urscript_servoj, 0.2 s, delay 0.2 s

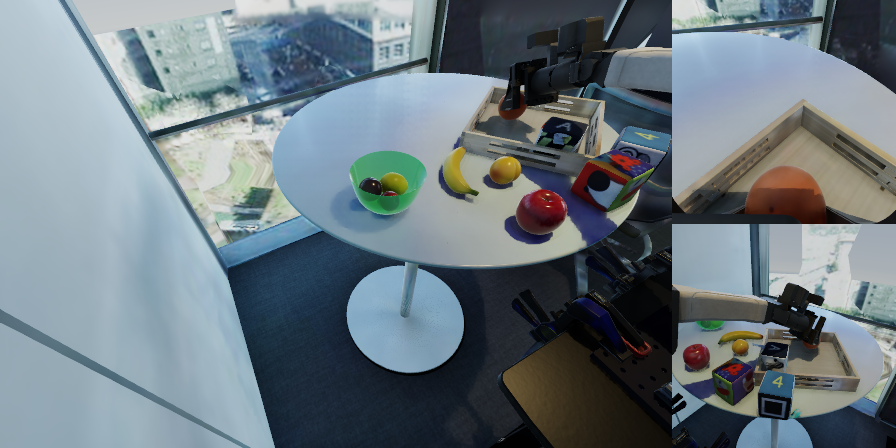R joints -16 147 133 -15 -2 -1, 661 -185 58, 85 -21 -48, -23 -97 0, 63. Camera 143 546 447, 66 -24 -71, -42 -90 -8
servoj([-0.2813, 2.5703, 2.3209, -0.2538, -0.0387, -0.0218])
rq_move(39)

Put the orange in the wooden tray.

servoj([-0.2861, 2.5977, 2.3271, -0.2133, -0.0037, -0.0045])
rq_move(0)
